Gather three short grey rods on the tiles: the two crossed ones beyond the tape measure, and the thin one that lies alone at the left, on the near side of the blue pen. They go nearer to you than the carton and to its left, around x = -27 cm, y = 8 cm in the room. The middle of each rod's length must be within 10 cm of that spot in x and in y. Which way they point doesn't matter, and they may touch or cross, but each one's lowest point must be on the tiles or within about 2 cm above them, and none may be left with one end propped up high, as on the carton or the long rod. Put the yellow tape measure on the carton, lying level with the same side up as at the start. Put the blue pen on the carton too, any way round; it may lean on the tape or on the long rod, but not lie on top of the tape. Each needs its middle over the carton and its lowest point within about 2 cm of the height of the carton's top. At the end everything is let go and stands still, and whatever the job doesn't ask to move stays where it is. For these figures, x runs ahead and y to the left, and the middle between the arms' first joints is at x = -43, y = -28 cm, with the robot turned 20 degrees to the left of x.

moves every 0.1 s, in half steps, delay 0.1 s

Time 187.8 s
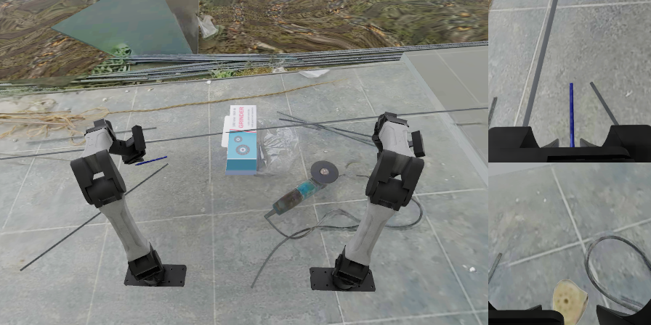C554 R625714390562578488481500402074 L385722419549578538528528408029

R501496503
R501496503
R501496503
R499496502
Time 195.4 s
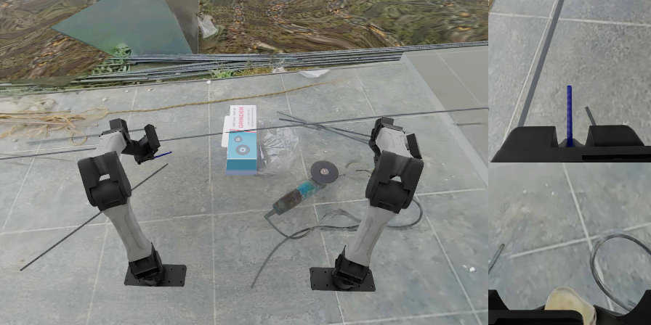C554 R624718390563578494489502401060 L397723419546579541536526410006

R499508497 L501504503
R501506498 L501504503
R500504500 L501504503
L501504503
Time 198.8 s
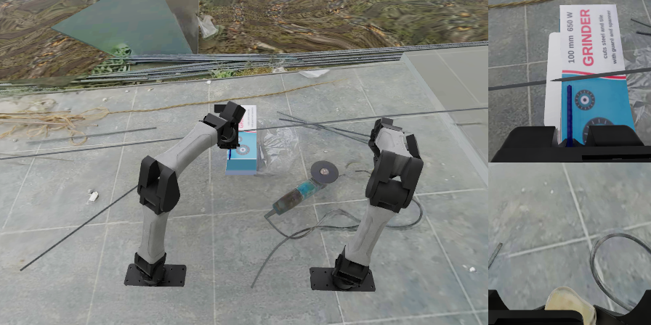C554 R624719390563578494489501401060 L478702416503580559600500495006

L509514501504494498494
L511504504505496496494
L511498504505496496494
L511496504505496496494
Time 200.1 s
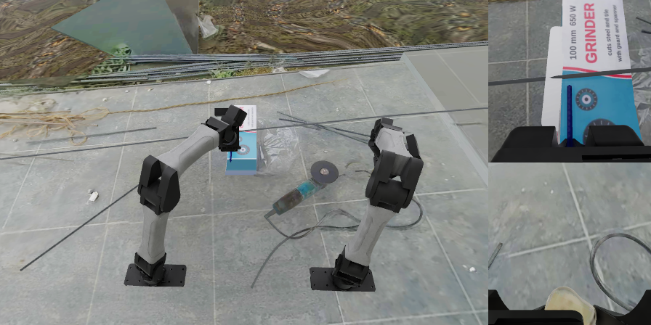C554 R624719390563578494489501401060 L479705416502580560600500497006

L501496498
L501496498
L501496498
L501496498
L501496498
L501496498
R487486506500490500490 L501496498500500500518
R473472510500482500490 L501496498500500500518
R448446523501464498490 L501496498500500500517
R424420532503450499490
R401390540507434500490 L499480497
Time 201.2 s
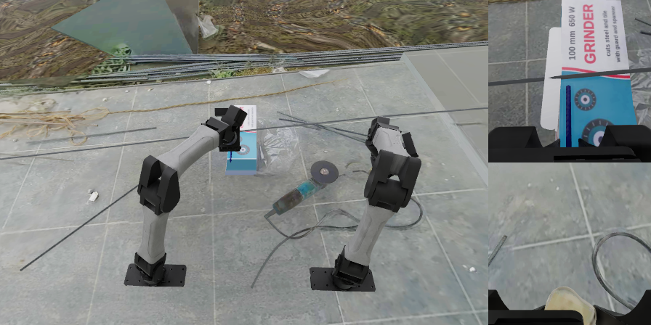C554 R619717392563578498500498400060 L479705416502580561600499497025

R386374541509426501490 L499464497
R375380541508420502490 L484432491497492501500
R369396540505418503490 L470404487497486501500
R360414539502416504490 L428430468493464500500
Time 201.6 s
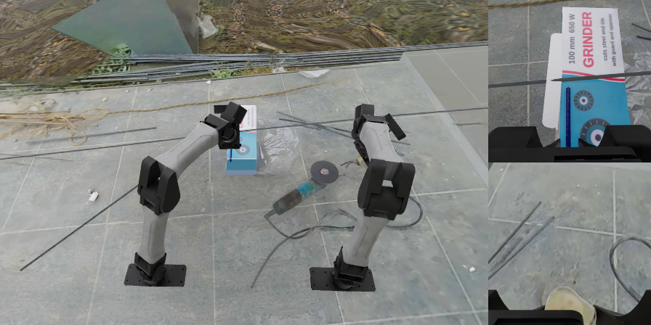C554 R605703398561577520531500405060 L479699417503579561600498498024

R352424537502416504490 L386470450486444504500
R344432535505416503490 L349508434480430507500
R338434533507416504490 L330516434483420506500
R332440535509418505490 L330514439486416504500
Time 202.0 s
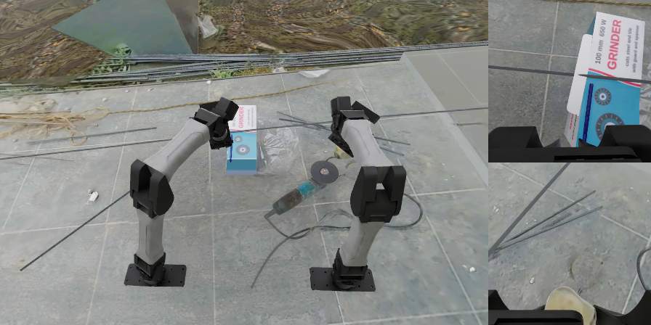C554 R584696404547579540567497425060 L468695411491582556598496521024

R330444538511418504490 L341510440492418502500
R327452539513420505490 L348508443496418500500
R325466540512420507490 L351508442496418500500
R321478542510420506490 L351508442496420500500
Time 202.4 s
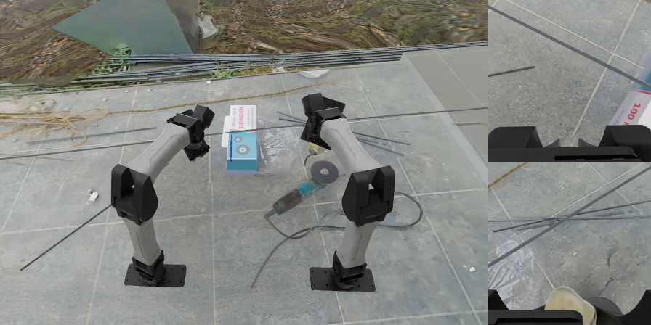C554 R559691408528579555590498457060 L445700402472586543582498558024

R319492546509422505490 L354510441496420500500
R315504544507422504490 L356512438496422500500
R315508541506422506490 L359512437497422498500
R321506538508424507490 L361512436497422498500
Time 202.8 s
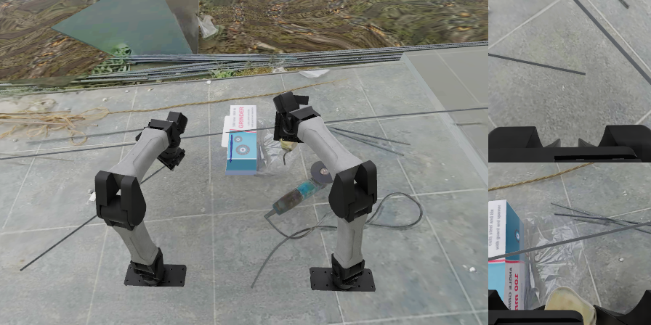C554 R530692415503580561600498498060 L420705393459588524548498588024

R327502536509426508490 L363512437498424496500
R349504530509436508490 L366512436498424496500
R367506527509442508490 L371512435499426495500
R398516520508454507490 L376514435500428493500
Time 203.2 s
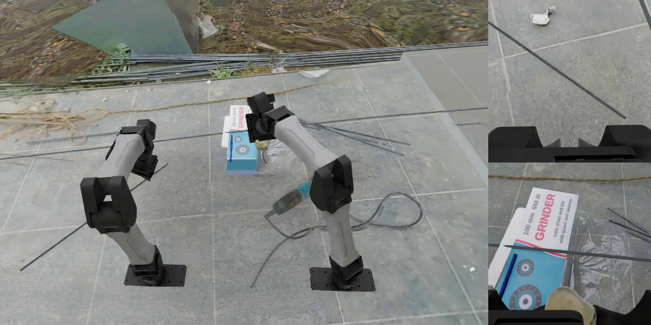C554 R508695420484579559596499528060 L397709384455589505508499600024

R421522517508464507490 L380514435501428491500
R444524514507474508490 L382514436502428489500
R454522515508480509490 L384516440502430489500
R461518515508484509490 L386526441502430489500
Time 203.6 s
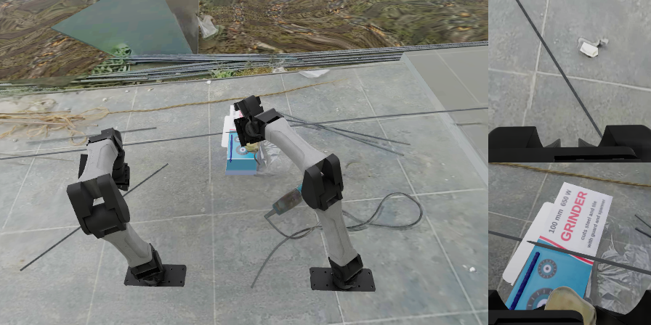C554 R502699421479580557593498537060 L378711375458590491474497596024

R468524512507486508490 L386536446501430487500
R470524508505488507490 L396546461503438488500
R471524506505488507490 L402550478505446491500
R474516506505490507490 L429544498506464497500
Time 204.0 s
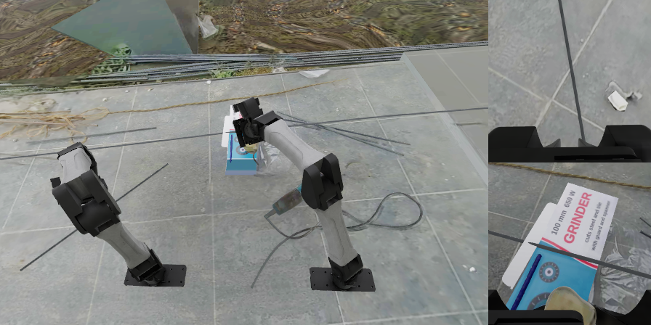C554 R501702422477579557592498539060 L361717364469592477441501580024

R474512506505490507490 L447540516509478501500
R474506506505490507490 L466522522508490502500
R474504506505490507490 L473510519508494502500
R475504504505490507490 L479504513505496503500
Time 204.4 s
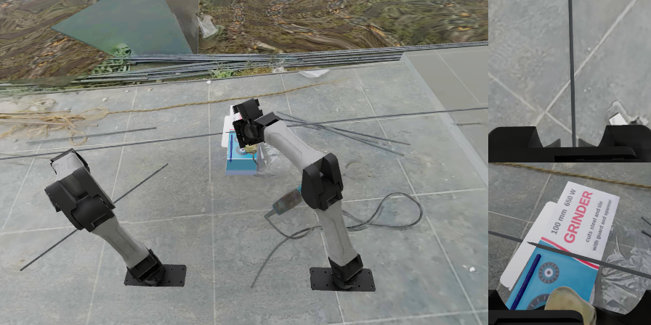C554 R501703422477579557592498539060 L355723364473593475432501574024

R475504504505490507490 L481502510503496502500
R477504503503490506490 L482502508
R480502502503492506490 L483502506
R481502501503494506490 L484500504
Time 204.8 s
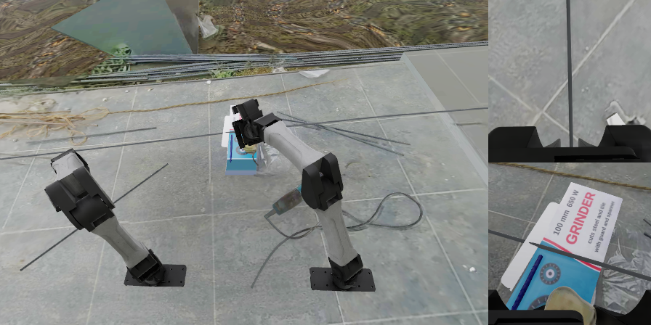C554 R500703423476578558591498541060 L354724365473593475432500573024

R481502501501496505490 L486498504
R482502499501496505490 L494496503
R482500499501496505490
R484502500501498505490
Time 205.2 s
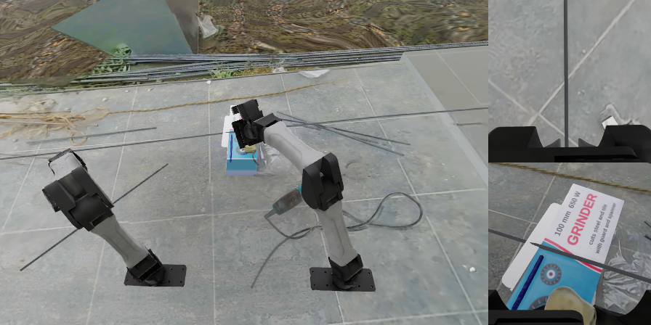C554 R500703423475577558591498542060 L353723365473593476431498572024

R485502498
R486502496
R486502496
R486502496
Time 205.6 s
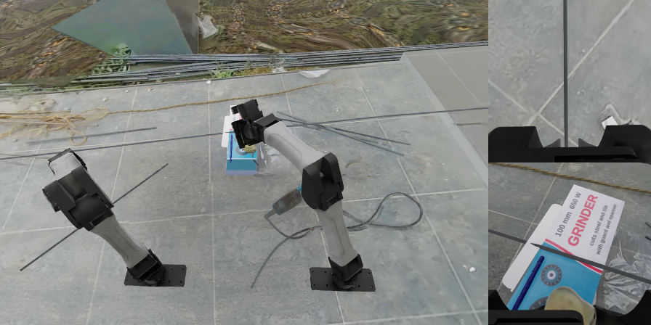C554 R499703423474577558591498542060 L353723365473593476431498572024

R486502496
R486502496
R486500496
R486500496
R488500497
R486502496
R486500496500498504515 L499506495
R486500496500498504515 L496512491
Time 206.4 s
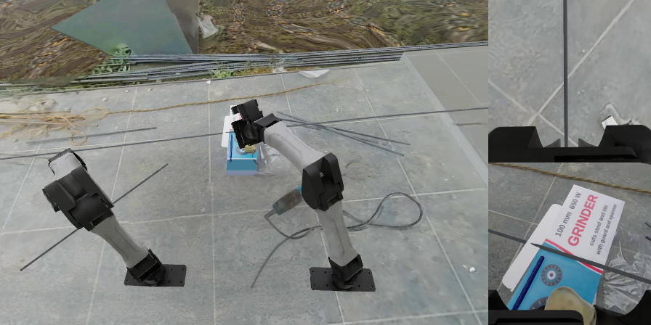C554 R499703423474577558590498542060 L353723365473593476431498572024

R486502496500498504513 L494520487
R502506492 L492528482
R513494489493504496500 L496538479
R515476490491504495500 L502540480498504496500
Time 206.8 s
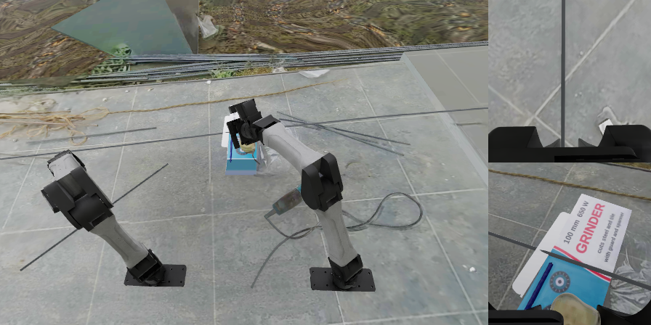C554 R496702424470574560590500545074 L351725365472593477430496571024

R528444491492502493500 L504540486498506496500
R542416492495498493500 L504538489498506496500
R592436493500492484500 L504536489497504498500
R643472497502486473500 L504534489
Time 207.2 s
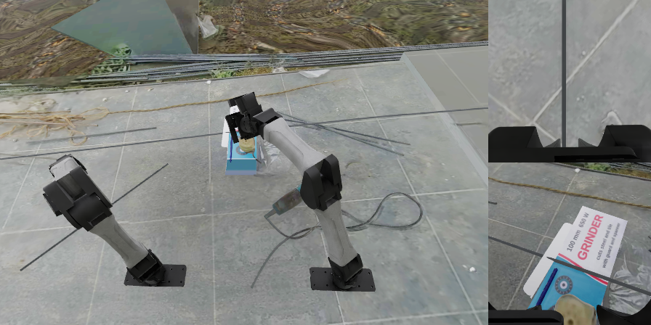C554 R494692425466572561588502547074 L351729364472593477430496572024

R690508499505482464500 L505532487
R706502515516478465500 L505530487
R706494524526474467500 L506528485
R706504527528470463500 L506528485496504495500
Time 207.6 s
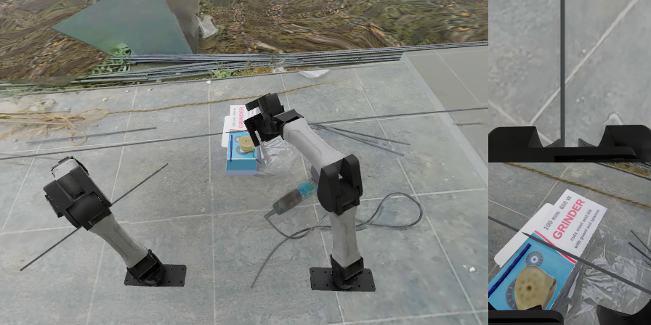C554 R521697423470577557583491555074 L351731365472593477430496571024

R688502530532466468500 L506526485496504495500
R675490532536462470500 L506526485496504495500
R670482533539460472500 L509522484
R670478533541458473500 L509522484
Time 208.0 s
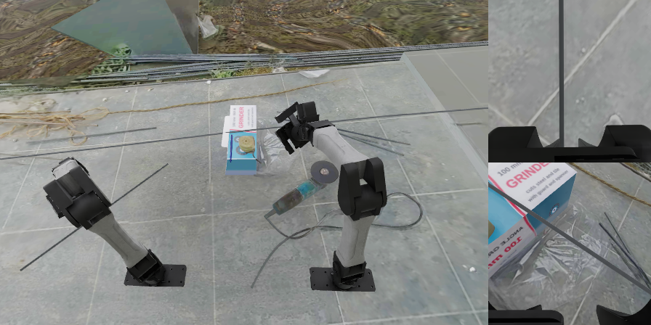C554 R546705425471576558574479564074 L350732365472593478431496572024

R672482530543458474500 L509522484
R671486527541458473500 L509522484
R670490526541456473500 L509522484
R667488527541456473500 L505518487
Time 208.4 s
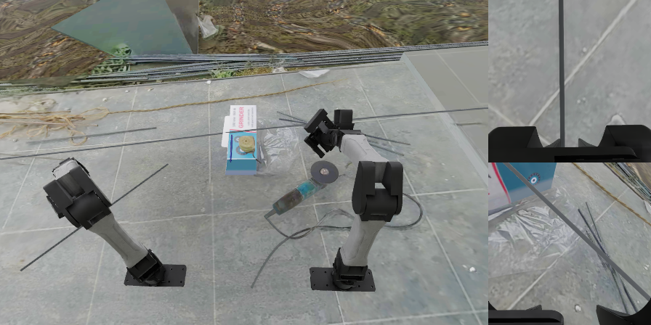C554 R573708429467570563560464571074 L351733364472593477431497572024

R666498529538454474500 L502510492
R665520526533454475500 L502508492
R663530529529454478500 L502508492
R661518533531454479500 L502508492
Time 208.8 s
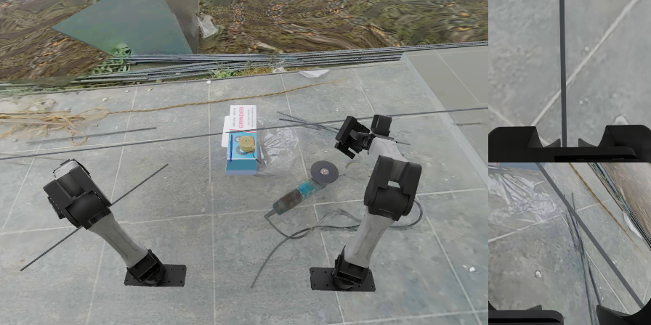C554 R603710434460560569541445572074 L351734364473593477431498573024

R643508532527456481500 L502508492
R623508527521460484500 L502508492
R587518518512468491500 L502508492
R561528510503474495500 L502508492
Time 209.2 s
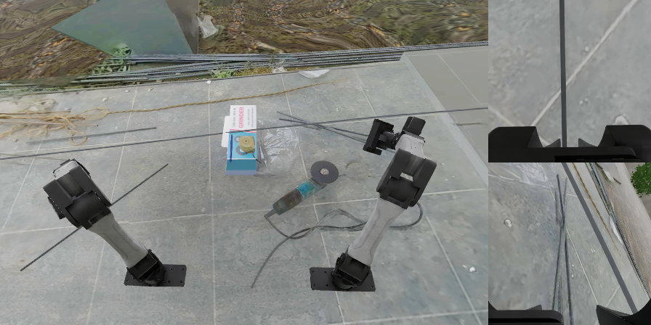C554 R625709443453552571523429567074 L351734364473593477432498573024

R538534501497484498500 L502508492
R531532499493490500500 L502508492
R526528492492496502500 L502508492
R528522491490500501500 L502508492
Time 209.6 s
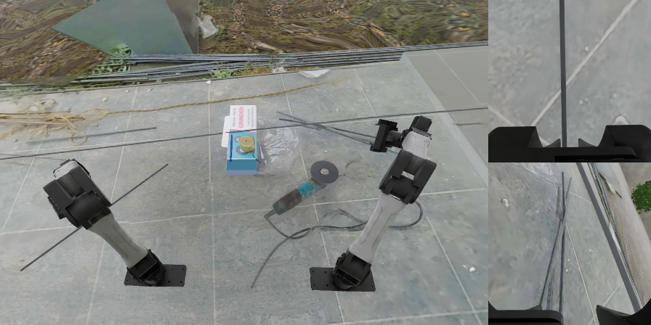C554 R627713448447550568516427566074 L351734364473593477432498573024

R529520486490502501500 L502508492
R529520486491502499500 L502508492
R528520484491504499500 L502508492
R528520484491504499500 L502508492
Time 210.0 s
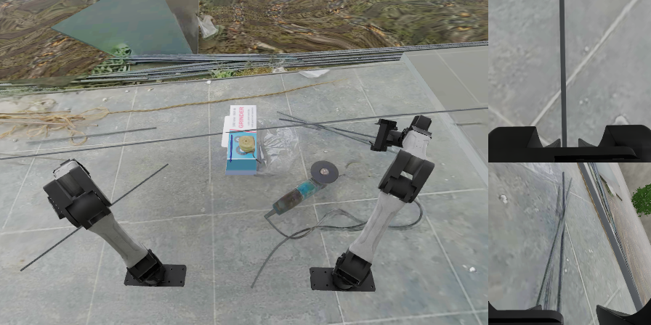C554 R628714449446550568515427566074 L351734364473593477432498573024

R528518484491504499500 L502508492
R528516484491504499500 L502508492
R527514481491506499500 L502508492
R525514480488506500500 L502508492
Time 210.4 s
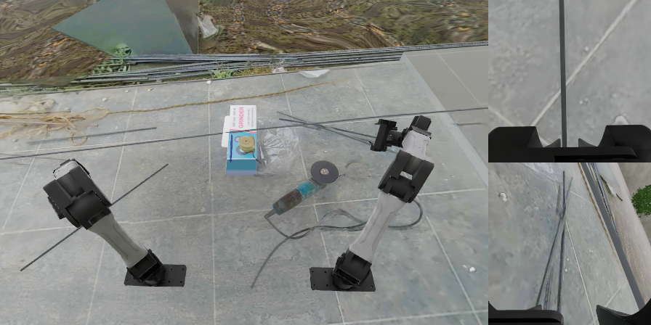C554 R628714450446550568515427566074 L351734364473593477432498573024

R526514478488506500500 L502508492
R526514478491506499500 L502508492
R524516479491504499500 L502508492
R519516483491504499500 L502508492
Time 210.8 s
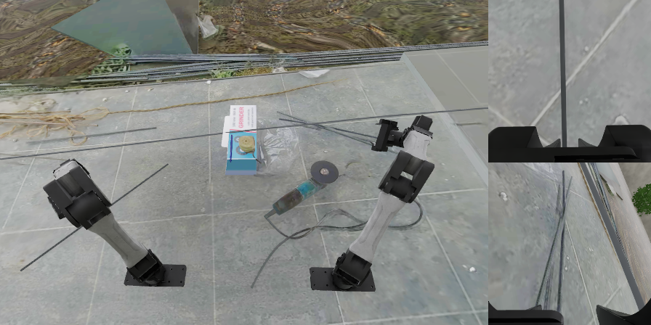C554 R629714449446550568516427567074 L351734364473593477432498573024

R509514489492502498500 L502508492
R500510496 L502508492
R497504501 L502508492
L502508492
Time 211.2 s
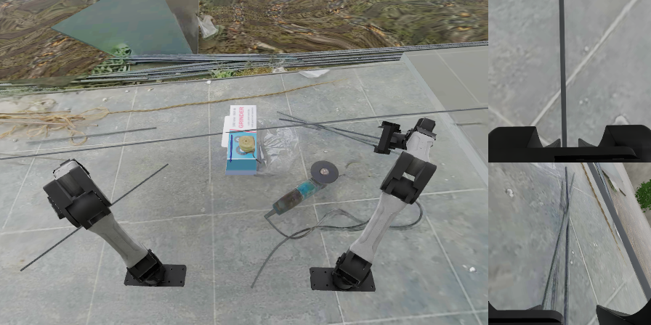C554 R632716446447553566517430569074 L351734364473593477432498573024

R498498503 L502508492
R500496504 L502508492
R501496503 L502508492
R501496503 L502508492
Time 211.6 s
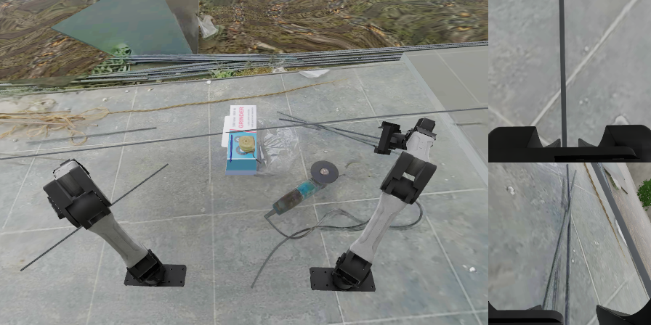C554 R632716446448553566517430570074 L351734364473593477432498573024

R499496502 L502508492
L502508492
L502508492
L502508492
R499498502502500501460 L506506490497498501476
R499498502502500501460 L509502484497498501476
R489502507502498504465 L509504484499498502489
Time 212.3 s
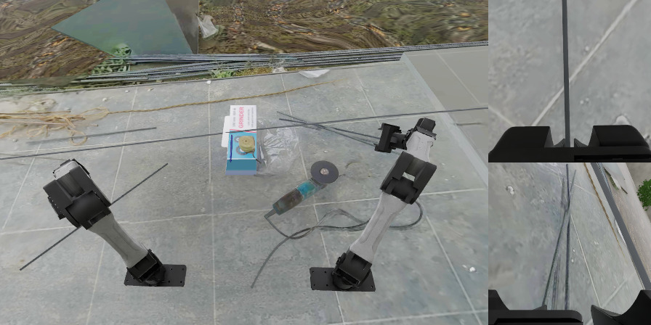C554 R632716446448553566517430570049 L351734364473593477432498573008

R481506512501498505486 L509504484
R465514524504496509506 L509504484
R452522535505494512500 L509504484
R453530538505494512500 L512492484
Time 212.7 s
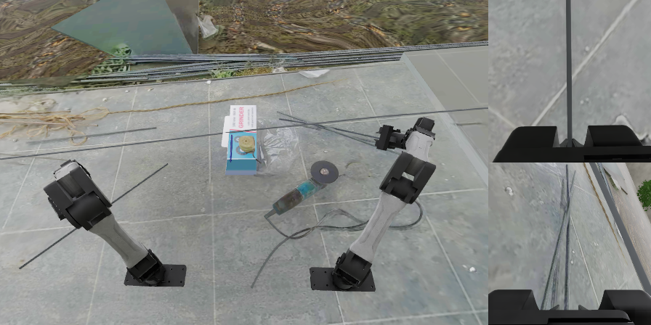C554 R631716448447553566517430569025 L351734364472593478432497573005

R459536534504494514500 L512480484
R476530525505496512500 L519464483497500498496
R490518522506498510500 L528450484497502498496
R497500521508498507500 L547444483497508498496
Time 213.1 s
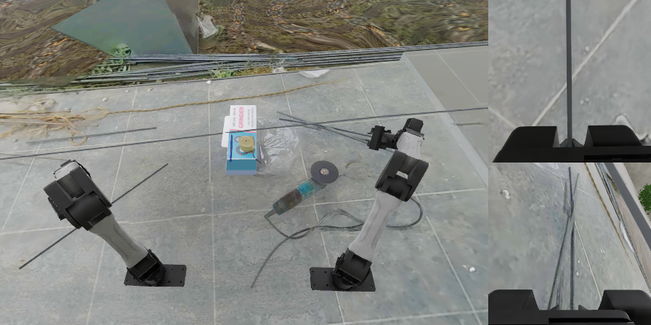C554 R625724452444552564518432571025 L352734363472593478432497573005

R497492521509498505500 L562436485498514499496
R496494519507498504500 L580440489499520502496
R493500517506498506500 L592450493499526502496
R492504514505498507500 L586462492498524499496
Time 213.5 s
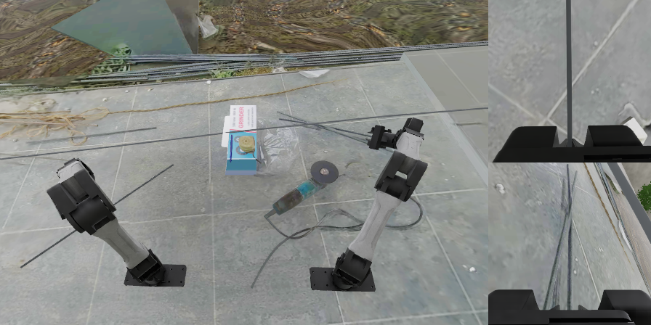C554 R627723453444551566517430569025 L361729362471593479437498578005

R490506513503498506500 L571466488498520499496
R490504513503498506500 L543468490499512502496
R491500516506496506500 L526468492499508502496
R490500513506496506500 L516470493
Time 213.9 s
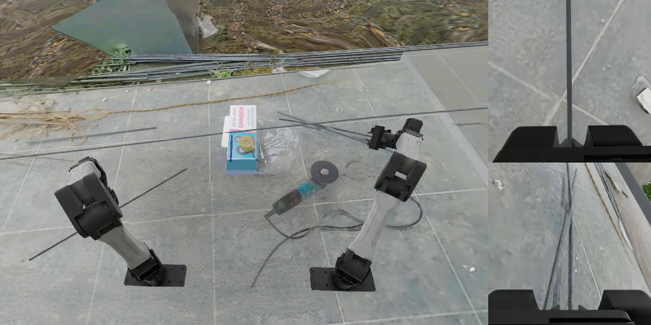C554 R627724454445551566518430569025 L368729362471594481443499582005

R489502512503496506500 L514472492
R486504508503496506500 L514472492
R486504508502496508500 L514472492
R485506505502496508500 L511474493
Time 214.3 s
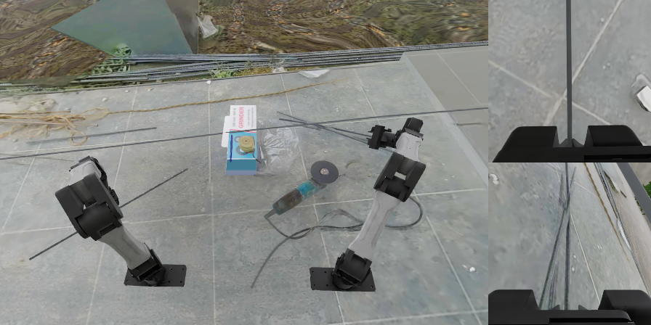C554 R628724455445551566517429568025 L369728362470594481443499582005

R484506507502496508500 L506482494
R484508504500496507500 L502492497
R484508507500496507500
R484504507502496508500 L496498502
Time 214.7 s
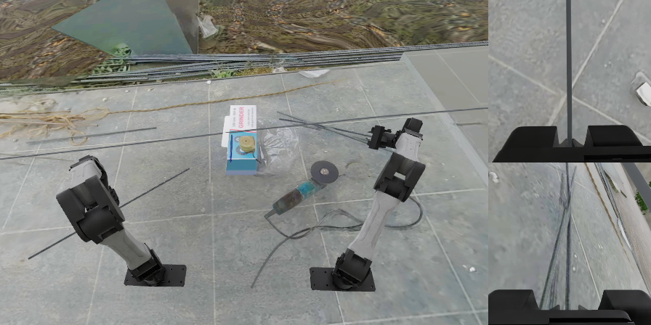C554 R628725456445551566517429568025 L370725360471594481444500583005

R484504504500496507500 L494498503
R481504501499496509500 L494498503
R481504501499496509500 L494498503
R481504501499496509500 L494498503
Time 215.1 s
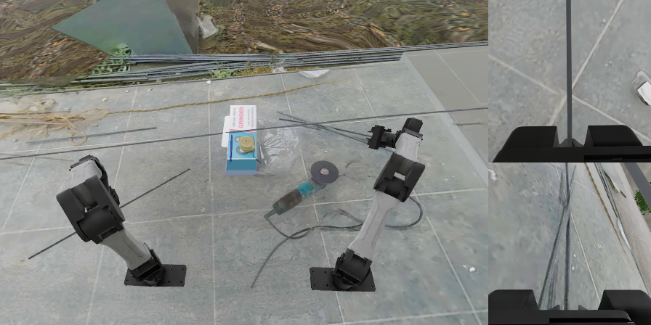C554 R628725456445550566517429568025 L370725360471594481444500583005

R483504502500498507500 L494498503
R488504500 L495498504
R494502499 L495498504
L495498504
